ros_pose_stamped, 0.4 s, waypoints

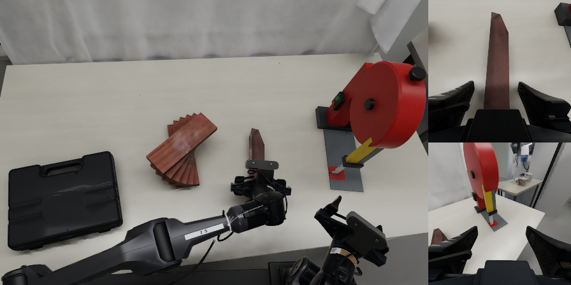R 133 -416 197, 70 -62 -34, -66 -75 0, 100. L 276 -233 29, 56 -10 -82, -11 -99 4, 90. Camera -9 -7 869, 44 -11 -89, -5 -99 10
right_pose: {position: {x: 0.1328, y: -0.4164, z: 0.1971}, orientation: {x: 0.766, y: -0.291, z: 0.536, w: 0.201}}
right_gripper: {position: 0.0998}
left_pose: {position: {x: 0.2762, y: -0.2329, z: 0.0291}, orientation: {x: 0.953, y: -0.044, z: 0.297, w: 0.037}}
left_gripper: {position: 0.0903}

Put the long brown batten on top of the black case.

right_pose: {position: {x: 0.1328, y: -0.4164, z: 0.1971}, orientation: {x: 0.766, y: -0.291, z: 0.537, w: 0.201}}
left_pose: {position: {x: 0.2757, y: -0.2331, z: 0.0306}, orientation: {x: 0.953, y: -0.046, z: 0.297, w: 0.041}}
left_gripper: {position: 0.0898}
